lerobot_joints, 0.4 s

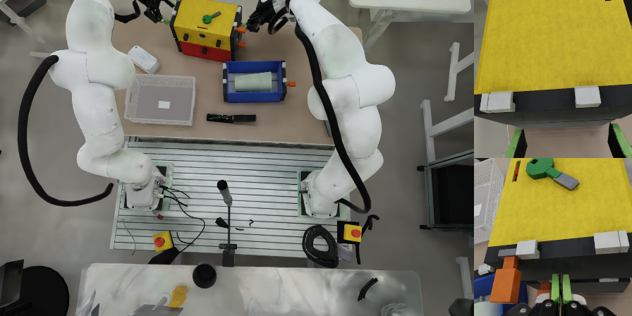R joints 38 22 -21 -99 66 117 -85, 604 -20 173, -3 78 -62, 95 -17 -26, 0. L joints -10 27 19 -84 -48 93 121, 654 287 168, -12 -66 -74, -98 17 0, 78. Camera -173 -29 1164, 22 1 -98, 4 -100 0
{"right_j1.pos": 37.9, "right_j2.pos": 21.8, "right_j3.pos": -20.6, "right_j4.pos": -99.1, "right_j5.pos": 65.8, "right_j6.pos": 116.6, "right_j7.pos": -85.5, "right_grip.pos": 1, "left_j1.pos": -9.8, "left_j2.pos": 27.5, "left_j3.pos": 18.7, "left_j4.pos": -84.3, "left_j5.pos": -48.5, "left_j6.pos": 93.2, "left_j7.pos": 120.6, "left_grip.pos": 95}

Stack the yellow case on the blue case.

{"right_j1.pos": 38.2, "right_j2.pos": 22.9, "right_j3.pos": -20.1, "right_j4.pos": -97.7, "right_j5.pos": 66.0, "right_j6.pos": 117.1, "right_j7.pos": -84.7, "right_grip.pos": 0, "left_j1.pos": -10.5, "left_j2.pos": 27.2, "left_j3.pos": 18.2, "left_j4.pos": -84.8, "left_j5.pos": -48.7, "left_j6.pos": 94.1, "left_j7.pos": 120.0, "left_grip.pos": 94}
